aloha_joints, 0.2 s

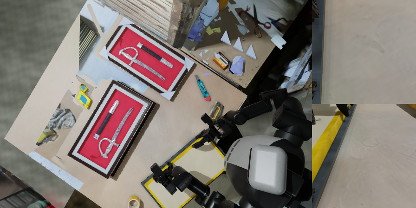R joints 13 -36 42 -126 -98 18 -37, 218 62 60, 29 69 -66, -19 -64 -75, 92. L joints 4 11 -4 -112 -87 80 -99, 322 317 21, 19 -6 -98, -35 -94 -1, 92. Camera 555 17 1343, 1 -5 -100, -87 -49 2
[0.074, 0.197, -0.078, -1.962, -1.514, 1.396, -1.728, 1.00, 0.224, -0.633, 0.729, -2.200, -1.704, 0.310, -0.642, 1.00]

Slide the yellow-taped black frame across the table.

[0.121, 0.191, -0.067, -2.004, -1.516, 1.382, -1.727, 1.00, 0.251, -0.637, 0.716, -2.208, -1.732, 0.344, -0.650, 1.00]
